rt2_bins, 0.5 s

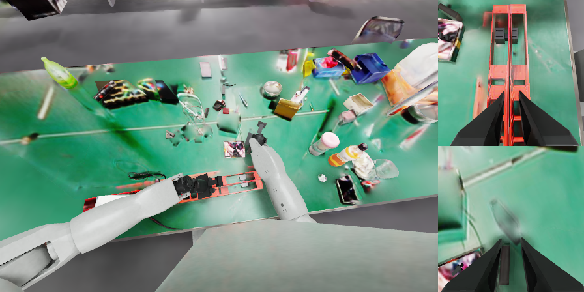R 526 -214 47, 45 -25 -86, -48 -88 1, 34. L 294 55 65, 1 -57 -82, -100 -2 0, 25. Base. Head -8 66. Camera 168 50 848, 40 -6 -91, -14 -99 0

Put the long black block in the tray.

0 116 140 128 135 140 131 159 128 128 128 128 128 128 180 128 128 128 128 128
